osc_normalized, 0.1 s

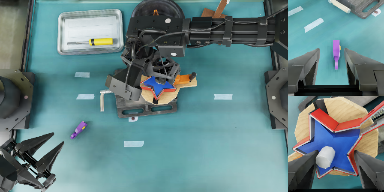R 50 -21 103, -13 -21 -97, 48 84 -24, 45. L -127 253 99, 70 -53 -47, -61 -79 -2, 33. Camera -139 0 674, 23 2 -97, 0 -100 -2

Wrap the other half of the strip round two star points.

[0.000, 0.000, 0.000, 0.000, 0.000, 0.000, 0.29, 0.000, 0.000, 0.000, 0.000, 0.000, 0.000, 0.11]
